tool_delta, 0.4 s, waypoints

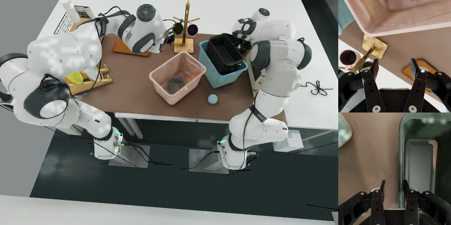R 517 904 968, -11 97 20, 33 -15 93, 36. L -18 661 714, 18 87 46, -86 36 -35, 60. Camera 951, 1 91 42, 100 -1 0

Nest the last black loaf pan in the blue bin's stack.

R504510505499500500464 L500500500500500500501
